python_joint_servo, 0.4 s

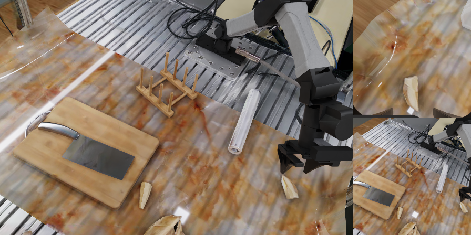R joints 47 132 114 -36 7 10, 386 396 76, 48 33 -81, 58 -82 1, 66. Camera 935 235 800, -56 -21 -80, -50 85 13
arm.servo_j([0.824, 2.308, 1.982, -0.635, 0.127, 0.167])
arm.gripper.move(0.066)

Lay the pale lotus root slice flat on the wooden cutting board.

arm.servo_j([0.823, 2.468, 2.109, -0.601, 0.138, 0.179])
